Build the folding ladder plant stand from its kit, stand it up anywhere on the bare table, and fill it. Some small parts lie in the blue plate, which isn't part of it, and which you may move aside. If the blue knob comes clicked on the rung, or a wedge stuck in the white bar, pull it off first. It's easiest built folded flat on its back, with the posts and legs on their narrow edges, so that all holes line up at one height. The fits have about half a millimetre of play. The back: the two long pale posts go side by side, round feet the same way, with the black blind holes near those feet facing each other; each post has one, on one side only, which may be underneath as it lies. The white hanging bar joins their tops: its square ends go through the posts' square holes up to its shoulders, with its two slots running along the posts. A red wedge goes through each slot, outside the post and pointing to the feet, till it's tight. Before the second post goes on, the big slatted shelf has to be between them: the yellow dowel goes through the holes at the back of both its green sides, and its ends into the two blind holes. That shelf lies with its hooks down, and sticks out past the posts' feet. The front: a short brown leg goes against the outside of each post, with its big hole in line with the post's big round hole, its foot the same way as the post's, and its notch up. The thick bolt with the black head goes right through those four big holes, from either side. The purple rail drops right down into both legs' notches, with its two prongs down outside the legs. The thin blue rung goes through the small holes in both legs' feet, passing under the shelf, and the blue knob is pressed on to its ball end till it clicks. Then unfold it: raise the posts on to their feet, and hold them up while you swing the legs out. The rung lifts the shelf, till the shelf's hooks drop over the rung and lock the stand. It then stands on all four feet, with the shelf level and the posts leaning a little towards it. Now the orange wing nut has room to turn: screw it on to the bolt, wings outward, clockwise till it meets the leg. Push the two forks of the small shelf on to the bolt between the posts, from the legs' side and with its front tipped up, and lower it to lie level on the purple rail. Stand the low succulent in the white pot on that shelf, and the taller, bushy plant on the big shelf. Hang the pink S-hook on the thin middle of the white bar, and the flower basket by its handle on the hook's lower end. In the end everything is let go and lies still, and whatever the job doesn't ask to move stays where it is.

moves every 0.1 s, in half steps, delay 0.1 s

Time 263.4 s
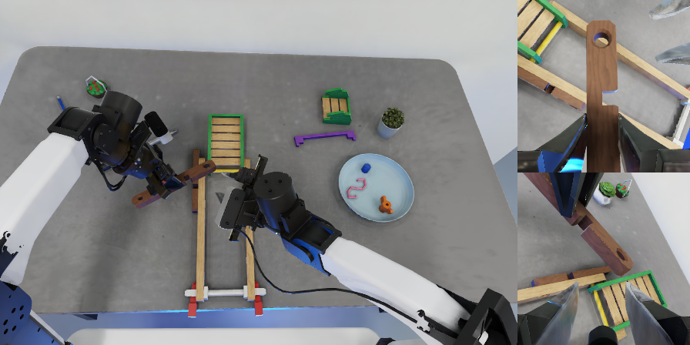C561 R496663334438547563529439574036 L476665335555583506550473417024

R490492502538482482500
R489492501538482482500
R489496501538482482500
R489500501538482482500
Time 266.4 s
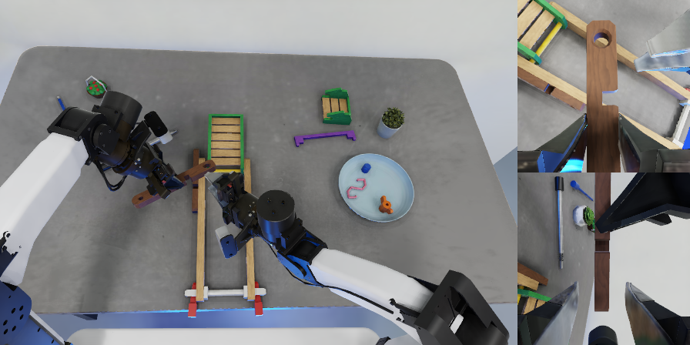C561 R490664337428525565484403519036 L476665335555583506549473417024

R482504516
R484504516
R486504514
R488504511
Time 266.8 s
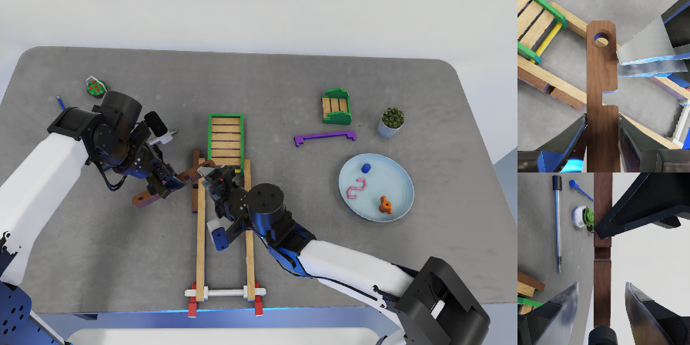C561 R487664340428525565484403519036 L476665335555583506549473417024

R492502506
R492502506
R491502508
R489504509
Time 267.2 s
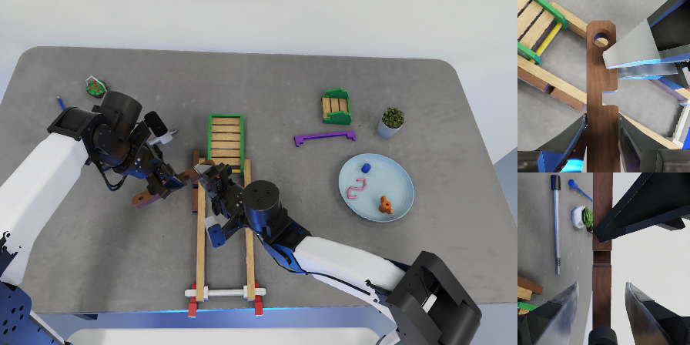C561 R486665342428525565484403519036 L476665335555583506549473417024

R491502508
R495502503
hold
R498502499501500498465
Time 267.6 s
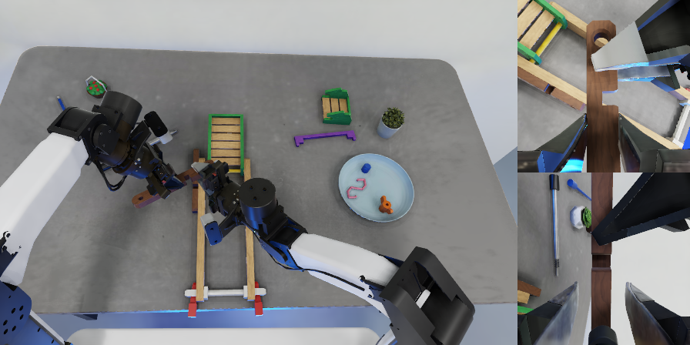C561 R484665343428525565484403519036 L476665335555583506549473417024

R500500500501500498465
R500502500501500498478
R500500500500500500487
R500500500500500500487
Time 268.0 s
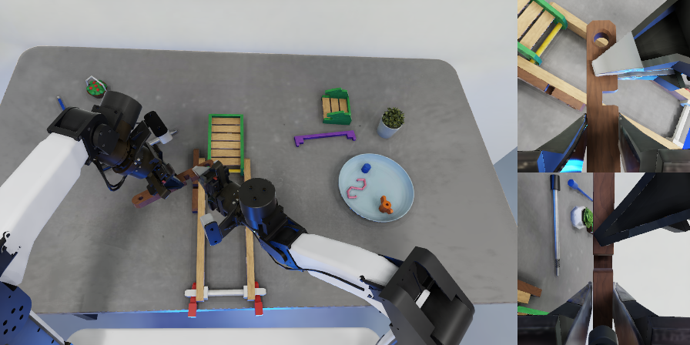C561 R484666343428525565484403519014 L476665335555583506549473417024

R500500500500500500487
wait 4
L500500500500500500514
L500500500500500500512
L500500500500500500511
hold
hold
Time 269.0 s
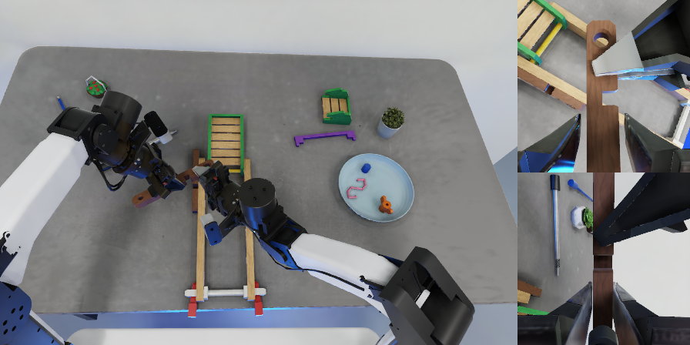C561 R484666343428525565484403519014 L476665335555583506549473417035

hold
L488484498
L478468498
L470456496
L471454491
R511504493496506502490 L481472492
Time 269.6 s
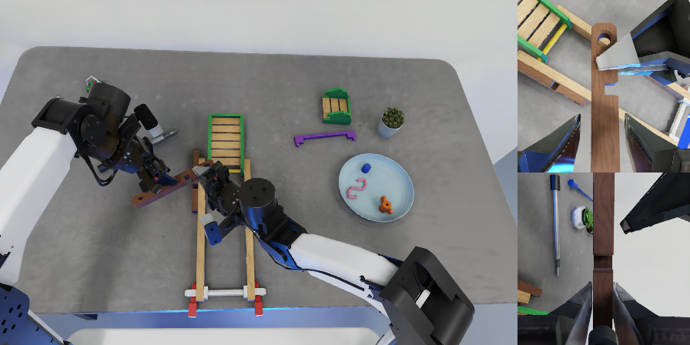C561 R484666343428525565484403519014 L472659335555583507550473418035

R523508485492512504490 L492488494
R539508475485522508490
R551508470481530513490
R558514468477534515490
